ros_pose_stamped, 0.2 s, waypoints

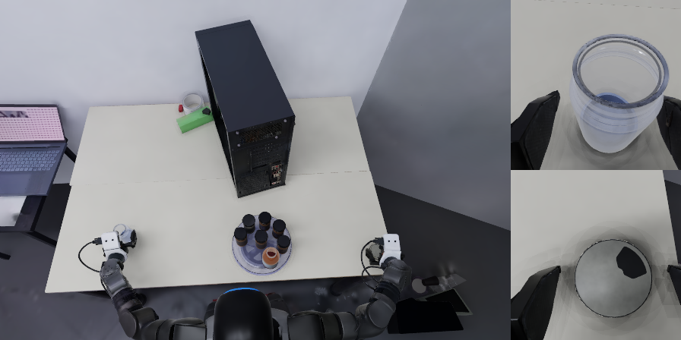R 230 -462 17, 58 -6 -81, -10 -100 0, 75. L 340 428 48, 88 10 -46, 11 -99 0, 71. Camera -9 -25 1117, 47 -2 -88, -6 -100 -1
right_pose: {position: {x: 0.2303, y: -0.4616, z: 0.0174}, orientation: {x: 0.951, y: -0.047, z: 0.306, w: 0.014}}
right_gripper: {position: 0.0749}
left_pose: {position: {x: 0.3398, y: 0.4278, z: 0.0476}, orientation: {x: -0.854, y: -0.044, z: -0.517, w: 0.029}}
left_gripper: {position: 0.0710}

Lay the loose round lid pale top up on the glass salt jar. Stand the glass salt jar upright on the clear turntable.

right_pose: {position: {x: 0.2295, y: -0.4612, z: 0.0158}, orientation: {x: 0.953, y: -0.039, z: 0.300, w: 0.016}}
right_gripper: {position: 0.0748}
left_pose: {position: {x: 0.3423, y: 0.4228, z: 0.0453}, orientation: {x: -0.855, y: -0.036, z: -0.517, w: 0.021}}
left_gripper: {position: 0.0718}
